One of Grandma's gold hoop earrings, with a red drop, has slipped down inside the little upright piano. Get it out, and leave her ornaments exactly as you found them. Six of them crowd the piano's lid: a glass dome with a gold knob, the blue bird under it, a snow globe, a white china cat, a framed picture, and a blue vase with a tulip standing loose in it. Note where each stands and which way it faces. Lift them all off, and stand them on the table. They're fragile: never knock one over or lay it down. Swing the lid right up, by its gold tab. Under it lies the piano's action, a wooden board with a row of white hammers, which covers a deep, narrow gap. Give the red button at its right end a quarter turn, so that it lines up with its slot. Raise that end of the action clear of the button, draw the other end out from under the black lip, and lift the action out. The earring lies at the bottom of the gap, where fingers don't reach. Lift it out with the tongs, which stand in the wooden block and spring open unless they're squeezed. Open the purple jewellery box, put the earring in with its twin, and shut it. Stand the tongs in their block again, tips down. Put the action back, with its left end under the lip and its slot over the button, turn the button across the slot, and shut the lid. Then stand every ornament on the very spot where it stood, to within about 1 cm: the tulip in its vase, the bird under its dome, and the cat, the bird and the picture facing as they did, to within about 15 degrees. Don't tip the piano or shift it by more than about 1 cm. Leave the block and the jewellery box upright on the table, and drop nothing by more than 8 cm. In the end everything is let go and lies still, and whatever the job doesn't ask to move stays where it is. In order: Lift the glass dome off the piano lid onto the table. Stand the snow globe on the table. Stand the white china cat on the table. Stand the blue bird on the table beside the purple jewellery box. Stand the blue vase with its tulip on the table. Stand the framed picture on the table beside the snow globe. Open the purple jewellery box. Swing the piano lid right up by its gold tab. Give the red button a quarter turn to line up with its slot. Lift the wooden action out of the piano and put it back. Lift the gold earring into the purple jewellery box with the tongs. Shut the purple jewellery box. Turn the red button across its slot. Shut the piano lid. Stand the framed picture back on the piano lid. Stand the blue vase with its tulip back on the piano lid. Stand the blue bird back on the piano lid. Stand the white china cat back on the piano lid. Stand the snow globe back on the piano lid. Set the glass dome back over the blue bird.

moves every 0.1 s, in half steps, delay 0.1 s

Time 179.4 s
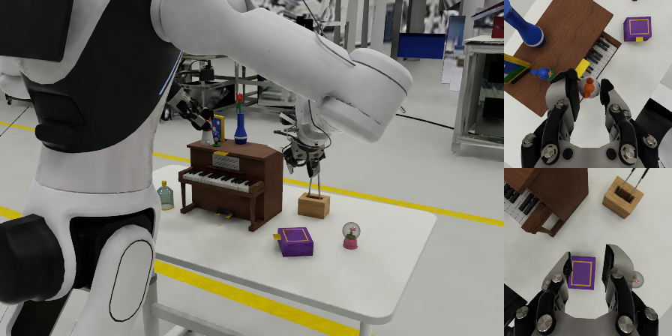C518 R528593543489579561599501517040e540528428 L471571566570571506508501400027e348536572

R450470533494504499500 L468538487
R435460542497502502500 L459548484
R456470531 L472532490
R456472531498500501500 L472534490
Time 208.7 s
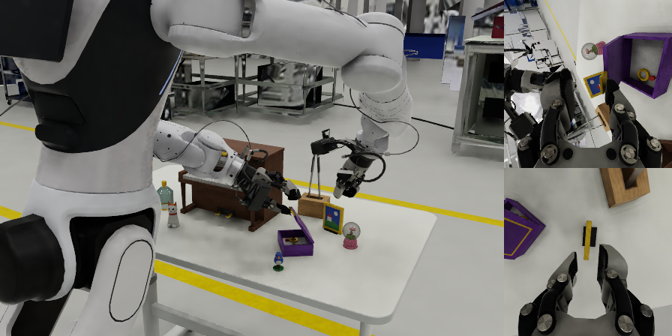C518 R556611548469590531565496576026e551514466 L527609524587547486454588508039e399557552

R491460501497478488500 L538482507
R489460502497480488500 L538484507
R489464502498480489500e504458509 L535490506
R491470501499482491500e503458512 L529494505
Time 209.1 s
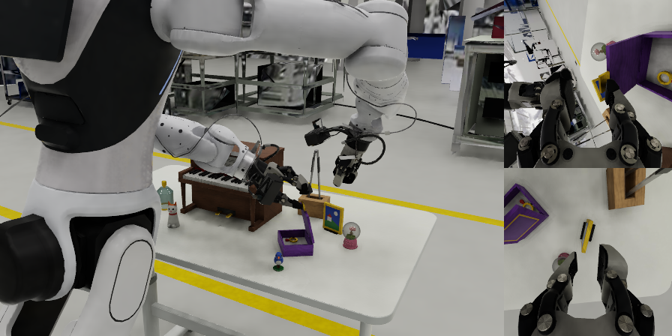C518 R555603549474593524551492585026e552509466 L534606524587546486454589508039e404555551

R494476499497486492500 L525496505
R493488500499494498500 L515496505
R493492500499494498500 L509496503
R493490497498492497500e499470513 L508498502
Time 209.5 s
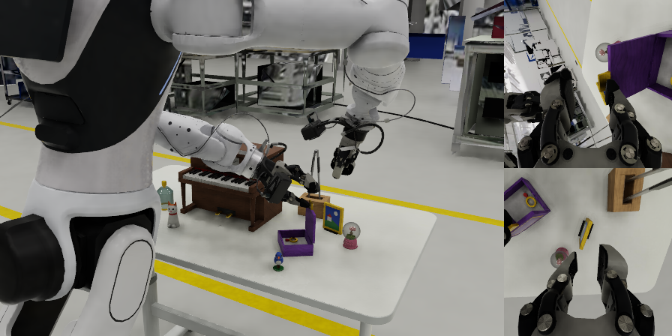C518 R554599549477595522544490589026e552504467 L538605525587546486454589508039e408554550

R492486498498492497500e500462514 L511498502
R496486498498492497500 L511498502
R494488499498492497500 L509498503
R493492497499494498500 L507498503
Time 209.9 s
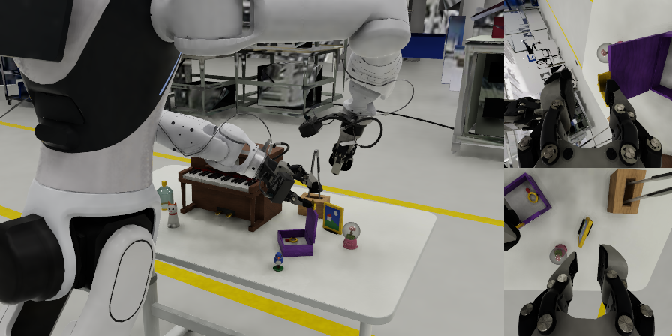C518 R553596550479596519538490592026e552500469 L539605525587546486454589508039e410553549

R495498496e498476508 L504498502
R497500495e498478508
R500502493
R498502494
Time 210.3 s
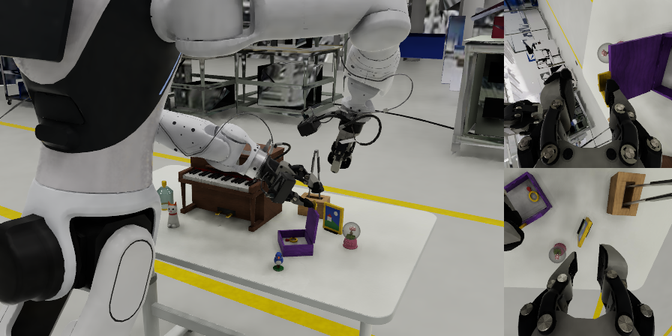C518 R553595550479596519535489593026e552497470 L540605525588546486454589508040e411553549

R498502494
R500502496
hold
hold
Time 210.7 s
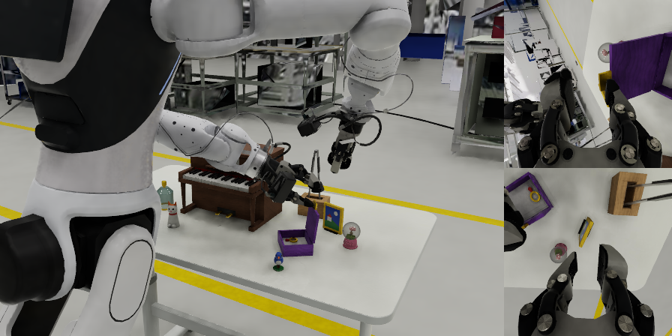C518 R552596549479596519536490593026e552497470 L540605525588546486454589508040e410553549

R496484500498492494500 L488494500
R492470503497482488500 L477488498
R485462507496478486500 L453484504498496501500
R487466506497480488500e491454520 L436480508496492500500
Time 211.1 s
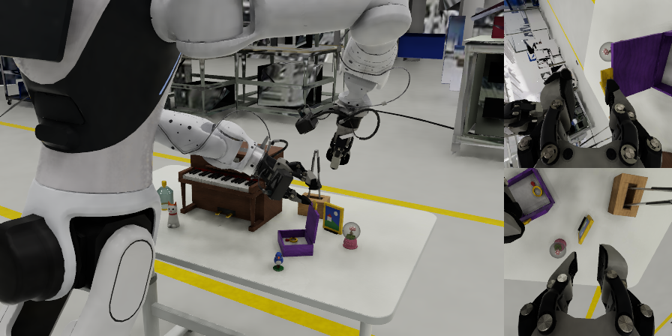C518 R551592550483597516528490595026e552494471 L537603525588546487455589507040e407554551

R490476507499486491500e490452521 L448484508497494499500
R497480502498486489500 L448488515496494498493
R494478502497486492500 L439484523492490495493
R489476505497486492500 L429488530492488495495
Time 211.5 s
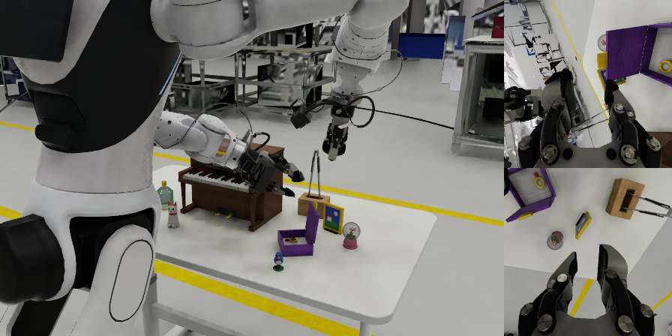C518 R550587551488598513517489598026e550487474 L527599528589544490456590502036e396556555

R493484504498490494500e487460520 L451492517496492498500
R492484503498488494500e483452525 L454494520494492499500
R497480499496486491500 L444488527493490497500
R493476504498486489500 L431490537493488497500
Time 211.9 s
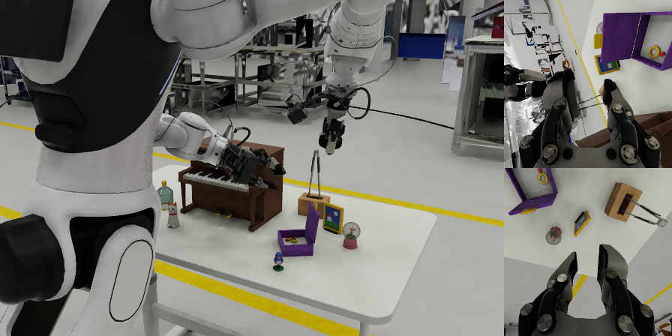C518 R548583551491599511508490599026e548481477 L516596532591541494458591496034e384557557

R494484502498490494500 L453494523496492498500
R494484502498490494500e478458521 L453494523496492498500
R492482503497488492500e471448528 L442488528493490497500
R495476503497484488500 L431492537493488497500
